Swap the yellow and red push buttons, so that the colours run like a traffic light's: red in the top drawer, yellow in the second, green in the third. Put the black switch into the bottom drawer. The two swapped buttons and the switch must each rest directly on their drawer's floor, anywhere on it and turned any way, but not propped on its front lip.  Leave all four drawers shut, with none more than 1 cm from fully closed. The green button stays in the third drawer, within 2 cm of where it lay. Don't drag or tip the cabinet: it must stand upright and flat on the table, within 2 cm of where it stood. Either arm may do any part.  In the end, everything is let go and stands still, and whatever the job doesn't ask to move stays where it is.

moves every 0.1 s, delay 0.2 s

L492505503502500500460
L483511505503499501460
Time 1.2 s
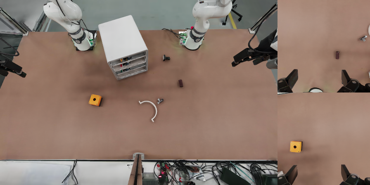C570 R354622311500600493400501509086e360568434 L612617320502600505400503492085e622569431

L471518510506498501460
L462523513507498502460
L460523514508498502460
L459524515508498503460
L459524516509497503473
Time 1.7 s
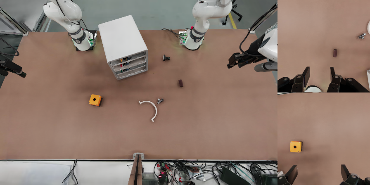C570 R354622311500600493400501509086e360568434 L605621322502600509400503491035e621570430

L459524517509497503488
L468518514507498502500
L467518514507498502500
L465519515508497502500
L461521517509497503500
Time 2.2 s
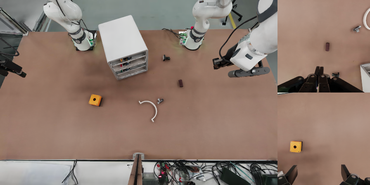C570 R354622311500600493400501509086e360568434 L591631326500598518401502489000e619571427

L468517514507498502500
L466518514507498502500
L464519514508497502500
L460521516509497503500
L467517513507497502500
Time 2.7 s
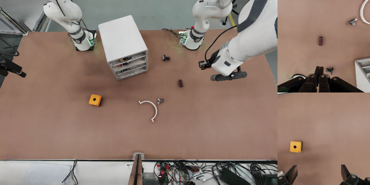C570 R354622311500600493400501509086e360568434 L579638330497597526401501486000e617572424

L467519513508498502500
L465519513508497503500
L460521515508497503500
L467517512507497502500
L465518511507498502500
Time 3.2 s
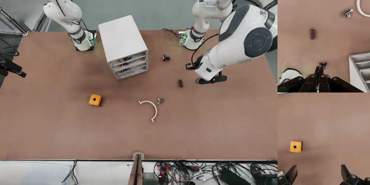C570 R354622311500600493400501509086e360568434 L567646335494594535401500484000e615574419

L463519511507497503500
L458520511507497503500
L465516508506497503500
L463517508506497503500
L461518507506497503500
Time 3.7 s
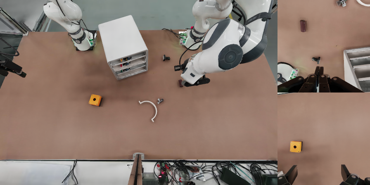C570 R354622311500600493400501509086e360568434 L555654340492590543402500481000e612577414

L457519508507497503500
L464515506506497503500
L462516505506497503500
L460517505507497503500
L455519507507497503500
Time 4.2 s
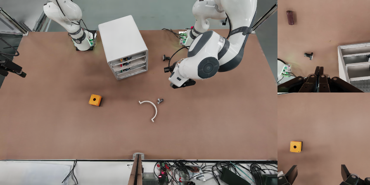C570 R354622311500600493400501509086e360568434 L543662344489586550402500479000e609581410

L462515505506497503500
L460516505506497503500
L459516505507497503500
L455518507508496503500
L462514504506497503500
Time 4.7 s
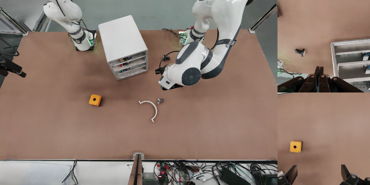C570 R354622311500600493400501509086e360568434 L533669348487582556403500477000e605585404

L460516505506497503500
L458517505507497503500
L455518507508496503500
L461514505506497502500
L463514504506497502500
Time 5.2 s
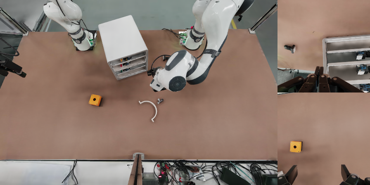C570 R354622311500600493400501509086e360568434 L519677352483576563403500474000e600592399

L466512503505497503500
L467509502505497503500
L470508502505497503500
L474506501504497502500
L477504501503498502500
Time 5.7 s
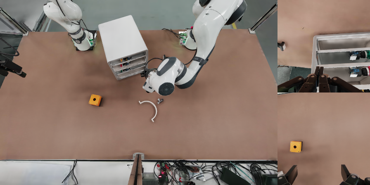C570 R354622311500600493400501509086e360568434 L510683355481571567404501473000e596599394

L479502500503498502500
L481501500502498502500
L482501500502498502500
L482501500502498502500
L482501500502498502500
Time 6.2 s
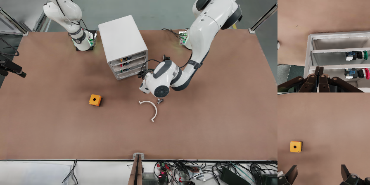C570 R354622311500600493400501509086e360568434 L504687356480569570404501472000e594603392

L484500500502498501500
L486499499
L488497498
L490496498
L491495498
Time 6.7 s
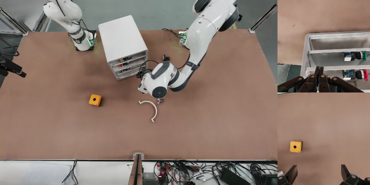C570 R354622311500600493400501509086e360568434 L502688357479568571404501471000e592606391

L491495499
L492496500
L495498500
L498499500
L500500500
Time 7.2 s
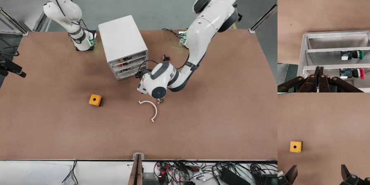C570 R354622311500600493400501509086e360568434 L500687356478567571405500470000e592607391

hold
L502499501
L502499501
L502499501
hold
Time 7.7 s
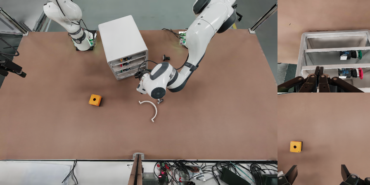C570 R354622311500600493400501509086e360568434 L499688356478567571405500470000e591607391

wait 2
L501508504
L500516507500499501500
L500530513
L499542517501498501500
L499545518
L499548519
L499549519500499502500
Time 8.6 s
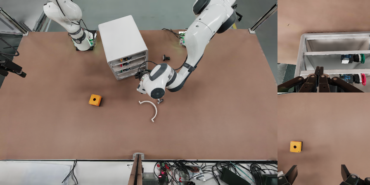C570 R354622311500600493400501509086e360568434 L499694359477566572405502469000e591608390

L498549520
L499536516
L498534518499500502500
L497534519
L496531524498500502500
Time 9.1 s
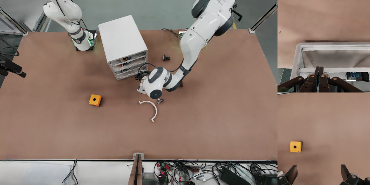C570 R354622311500600493400501509086e360568434 L498710365476563573406502467000e590611389

L494529528498500502500
L493523531498500502500
L492518533497500502500
L494517528497501502500
L497517524497501502500
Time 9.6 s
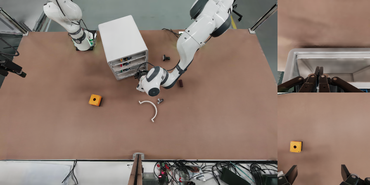C570 R354622311500600493400501509086e360568434 L495719373475562574406502466000e588612389

L500518519497501502500
L501519515497501502500
L501520514497501502500
L500521513497501502500
L502520502497501502500
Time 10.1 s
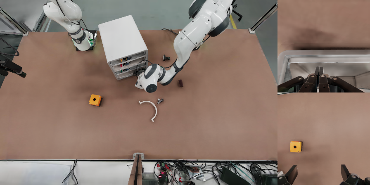C570 R354622311500600493400501509086e360568434 L493724381475563574406502466000e587612390

L506518491497501502500
L511514475495501501500
L515511461492501500500
L515511464493501500500
L518511460491502499500
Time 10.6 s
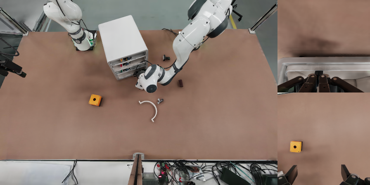C570 R354622311500600493400501509086e360568434 L493728381474563574406502466000e586614390

L521510457490503498500
L519510464491504498500
L520510460490504497500
L522510457489504497500
L519510463491504497500
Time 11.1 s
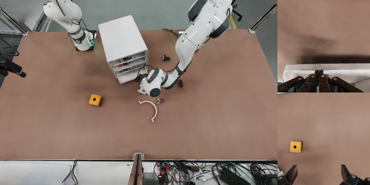C570 R354622311500600493400501509086e360568434 L497728367473569568407500463000e587614389

L521510459490504496500
L522509456490504496500
L519510465491504496500
L517509469492503496500
L516509474493503497500
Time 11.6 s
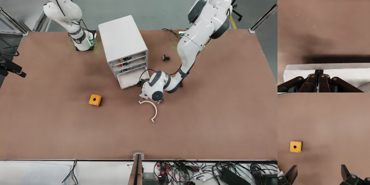C570 R354622311500600493400501509086e360568434 L501728355475575562407499464000e588616388

L514501481494503497500
L512492485494503497500
L511476489494504497500
L511462491494504496500
L512458494494503496500
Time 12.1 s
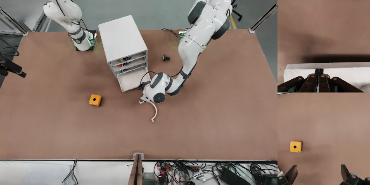C570 R354622311500600493400501509086e360568434 L503727348476578558407498464000e588616388

L513460497494503495500
L514474499495503496500
L514488502496503496500
L514499504496503496500
L514504505497503496500
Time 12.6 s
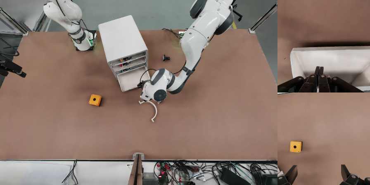C570 R354622311500600493400501509086e360568434 L502714345476579556407498464000e589611390

L514504504497503496500
L513503503497503496500
L511501502497502497500
L507499502497501498500
L504498501
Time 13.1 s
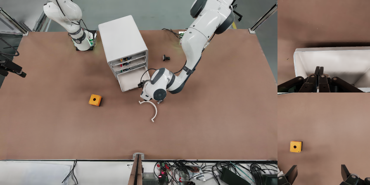C570 R354622311500600493400501509086e360568434 L504714346479580556406499466000e589610390

L502499499
hold
L500502498
L499503498
L499502498
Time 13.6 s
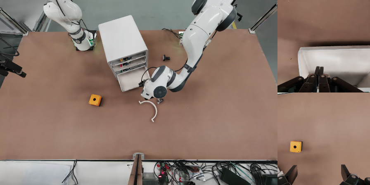C570 R354622311500600493400501509086e360568434 L506713347481582554406500467000e590607392

L498502499
L498501499
L498501499
L498501499
L498501499
L498501499
L498501499
L498501499
L498501499
L498501499
L498501499
L504496502500503501500
L510491504500507501500
L522484510499513502500
L533476516498519502500
L532475515498517501500
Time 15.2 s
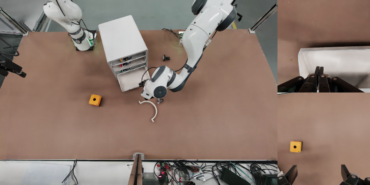C570 R354622311500600493400501509085e360568434 L506714347481582554405500467000e590607392

L540474520498518501540
L548476525498520501540
L547480525499519501540
L551483528499520501540
L553486530499522501534
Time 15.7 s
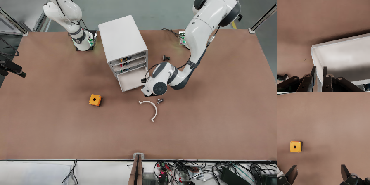C570 R354622311500600493400501509085e360568434 L515708350491584554401496489020e592601395

L548489529499519501522
L550489531499520501510
L552490532498522502500
L546491529498520502500
L547491530497521502500
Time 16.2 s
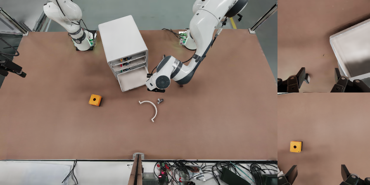C570 R354622311500600493400501509085e360568434 L529707356503585553401495513060e596593400

L549492531497522503500
L543493528497519502500
L544494531497521503500
L546495533496524503500
L537495528496519502500
